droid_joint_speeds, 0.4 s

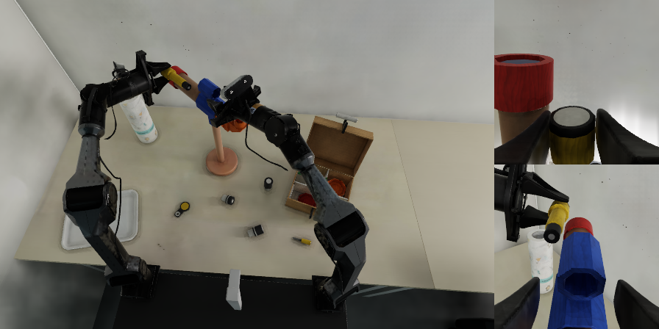R joints 35 106 -112 32 32 -31, 434 63 429, 62 73 -28, 76 -65 1, 58. L joints 11 109 -109 -70 55 -20, 532 236 414, 75 -62 -23, 22 -10 97, 34. Camera -97 -41 1021, 48 2 -88, 6 -100 1

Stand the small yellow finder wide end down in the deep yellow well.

[-0.08, -0.55, 0.77, 0.13, -0.34, -0.01, 0.60, -0.12, -0.49, 0.75, 0.13, -0.21, -0.27, 1.00]
